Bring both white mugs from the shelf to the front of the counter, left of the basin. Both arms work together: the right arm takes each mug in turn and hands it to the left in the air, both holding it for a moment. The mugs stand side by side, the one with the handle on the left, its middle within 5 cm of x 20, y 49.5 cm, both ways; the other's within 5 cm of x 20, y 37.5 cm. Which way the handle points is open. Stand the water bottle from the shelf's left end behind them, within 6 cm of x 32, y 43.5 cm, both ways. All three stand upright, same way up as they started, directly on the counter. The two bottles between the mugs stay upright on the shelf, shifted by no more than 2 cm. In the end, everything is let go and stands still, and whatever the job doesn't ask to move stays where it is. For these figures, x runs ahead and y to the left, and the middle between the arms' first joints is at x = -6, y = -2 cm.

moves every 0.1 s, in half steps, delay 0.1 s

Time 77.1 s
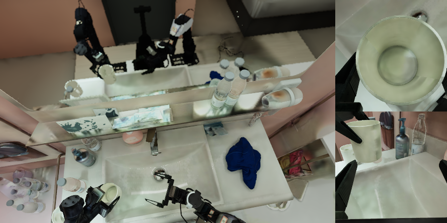C562 R480718274405494530530499595101 L435724269539565566586499449080

R538486505500508500500 L441536470498470500490
R539488507500510498500 L439536470498470500490
R539488509500510498500 L439536470498468500490
R537486509500510498500 L439534470498468500490
R537486511500512498500 L441534470498470500490
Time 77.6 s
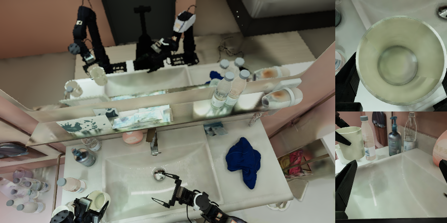C562 R488717275407496536536499593101 L420731262521565573596500473080

R537486509500512498500 L441534470498468500490
R537486509501510496500 L439534470500468500490
R537486511501510496500 L443540471500470500490
R539484511498512498500 L447546473498472498490
R537486511498512498500 L460556479498478498490
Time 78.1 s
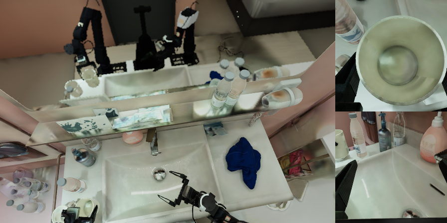C562 R495716277410500544544499590101 L406739256501565576600500498080

R537486509500512498500 L472564484498484498490
R535486508500510498500 L487568488498492498490
R531488508500508498500 L495562493
R525490507500508500500 L499554496
R518492504500506500500 L500534498
